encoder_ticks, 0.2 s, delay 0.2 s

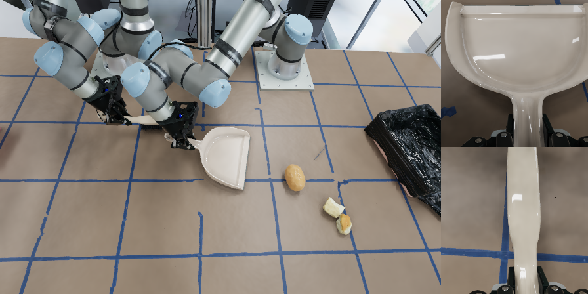R joints 65 -99 143 -122 -69 -120, 340 -275 61, -2 42 -91, 100 4 0, 25. L joints -130 -122 -89 -71 112 -122, 444 -41 71, 8 42 -90, 98 -19 0, 31. Camera 874 2 792, -50 7 -86, 3 100 6
2785,922,3670,654,1266,679,25,569,660,1037,1239,3324,660,31

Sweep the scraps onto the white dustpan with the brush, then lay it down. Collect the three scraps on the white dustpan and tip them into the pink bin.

2786,813,3573,850,1275,711,0,565,795,919,1270,3419,834,0
